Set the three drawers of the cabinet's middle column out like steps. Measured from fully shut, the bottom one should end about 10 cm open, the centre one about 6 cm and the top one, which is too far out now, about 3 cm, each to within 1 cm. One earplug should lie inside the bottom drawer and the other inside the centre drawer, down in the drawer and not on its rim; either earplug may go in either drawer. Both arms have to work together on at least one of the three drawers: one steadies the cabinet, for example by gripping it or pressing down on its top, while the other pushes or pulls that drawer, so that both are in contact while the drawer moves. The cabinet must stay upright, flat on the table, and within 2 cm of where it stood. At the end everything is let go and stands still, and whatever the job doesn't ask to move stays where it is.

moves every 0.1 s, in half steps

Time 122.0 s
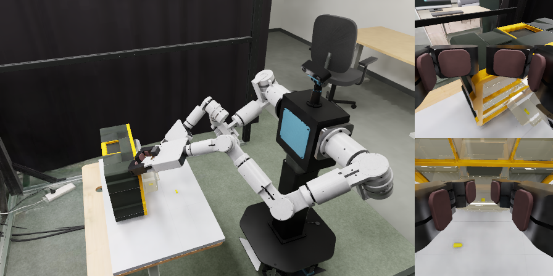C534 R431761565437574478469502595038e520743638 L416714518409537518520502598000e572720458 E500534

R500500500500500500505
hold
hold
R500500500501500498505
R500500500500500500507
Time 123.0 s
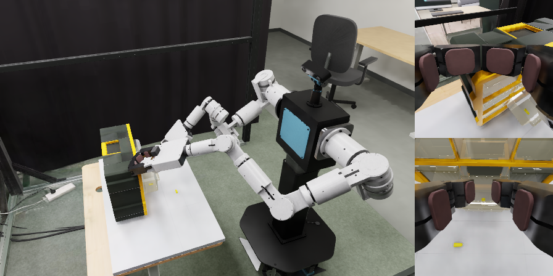C534 R431760565437574477468502595039e520743638 L416714518409537518520502598000e572720458 E500534

hold
hold
R500500500500500500505
R500502500500500500508
hold
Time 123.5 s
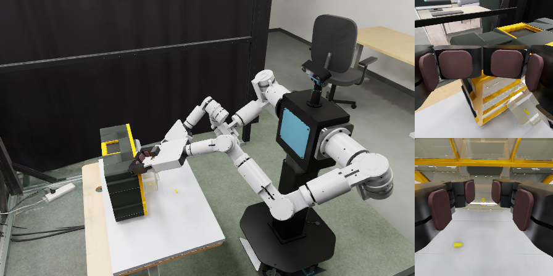C534 R431760565437574477468502595037e520743638 L416714518409537518520502598000e572720458 E500534

hold
hold
R500500500500500500506
R500500500500500500505
hold
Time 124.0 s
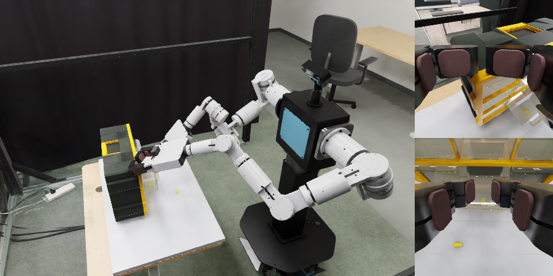C534 R431760565437574477468502595035e520743638 L416714518409537518520502598000e572720458 E500534

hold
hold
R500500500500500500508
hold
hold
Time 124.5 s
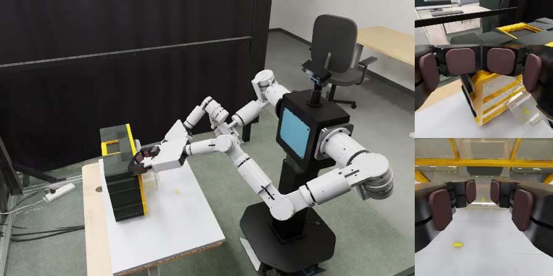C534 R431760565437574477468502595033e520743638 L416714518409537518520502598000e572720458 E500534

hold
R502500501500500500506
R500500500500500500506
hold
hold
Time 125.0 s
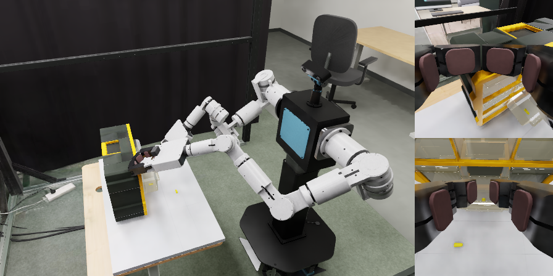C534 R431760565437574477468502595031e520743638 L416714518409537518520502598000e572720458 E500534

hold
R500502500500500500509
hold
hold
hold
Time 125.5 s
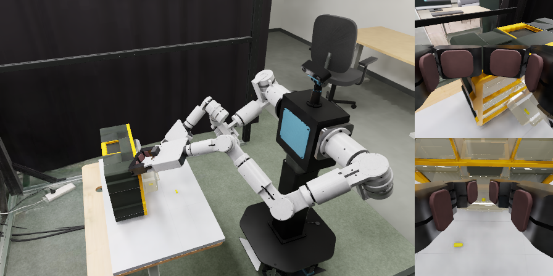C534 R431760565437574477468502595033e520743638 L416714518409537518520502598000e572720458 E500534

R500500500500500500506
R495502502499502502506e501506503
R476502506497506509500e510524514
R459500513493508521500e523548531
R453498517489508530500e538570548
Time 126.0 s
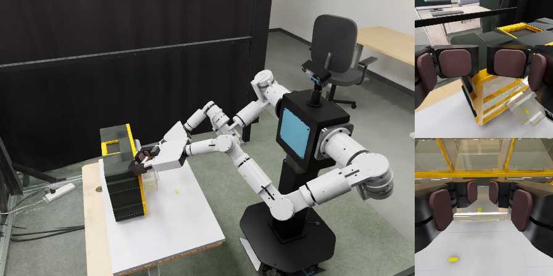C534 R425759566427565477472503596034e524750643 L416714518409537518520502598000e572720458 E500534

R462492516489506536507e551582559
R482482508490500541500e562584569
R512474496490494541500e573582575
R545468482490488541500e581576578
R572462466491484537505e583564577
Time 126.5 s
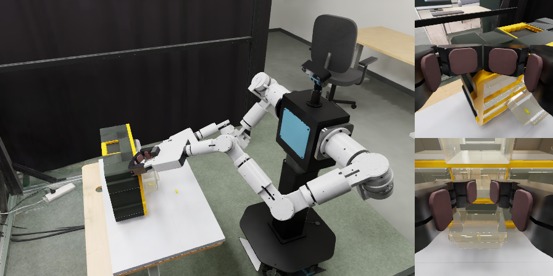C534 R426749564410528468467503594036e541770661 L416714518409537518520502598000e572720457 E500534

R591468460493480531506e578550568
R595472460493480525500e571540564
R584482468496484518500e553526547
R554492481499490510500e532514529
R519502494499496502509e513506511
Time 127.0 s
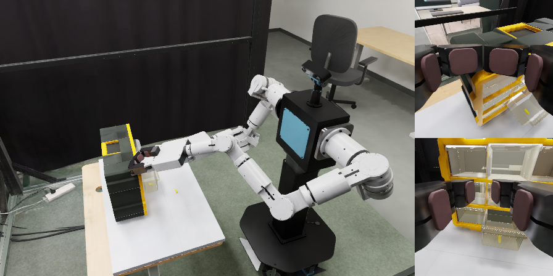C534 R445741556412510454454500589039e555778673 L416714518409537518520502598000e572720458 E500534

R503502499
R499502502
hold
R500500500500500500508
R500500500500500500505
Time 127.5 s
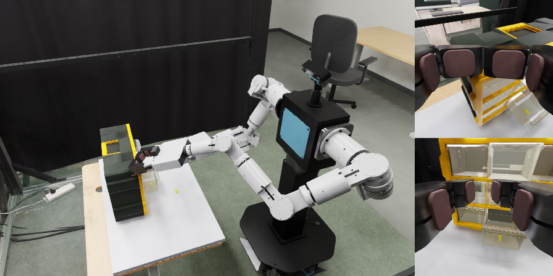C534 R446742556412510454454500589037e556778674 L416714518409537518520502598000e572720458 E500534

hold
hold
R501500498500500500505
R500500500500500500506
hold
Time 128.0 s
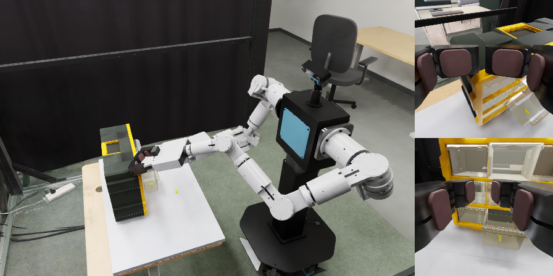C534 R446742556412510454454500589036e556778674 L416714518409537518520502598000e572720458 E500534

hold
R490500503497502501500e501502496
R464498517494510504508e508504494
R439502529491516507500e513506492
R426510535490516511500e519508494
